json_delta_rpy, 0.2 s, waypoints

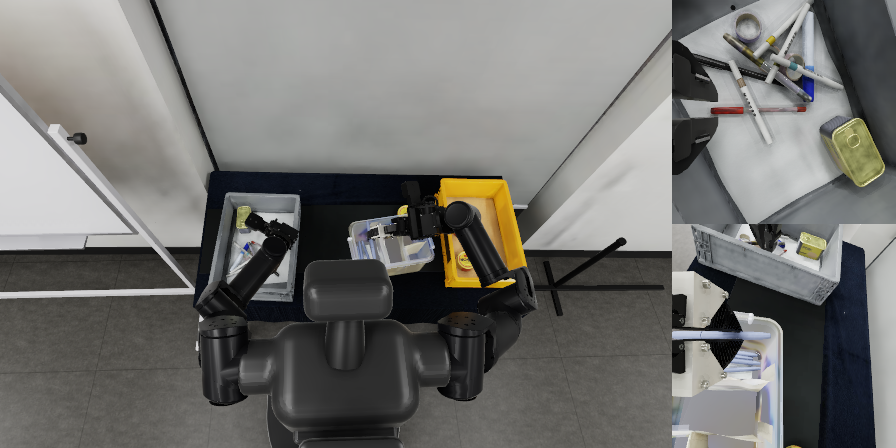R 501 -127 192, 25 45 -85, 24 -89 -40, 9. L 502 212 82, 19 18 -97, 88 -47 8, 17. Camera -124 36 1492, 46 -3 -89, -2 -100 2

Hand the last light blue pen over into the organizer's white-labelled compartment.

{"right": {"position": {"x": 0.7, "y": -1.4, "z": -11.4}, "rotation": {"roll": -0.1, "pitch": 0.0, "yaw": -0.1}, "grip": 0.00}, "left": {"position": {"x": 5.2, "y": 4.3, "z": -20.9}, "rotation": {"roll": 0.9, "pitch": 0.1, "yaw": 0.5}, "grip": 0.21}}
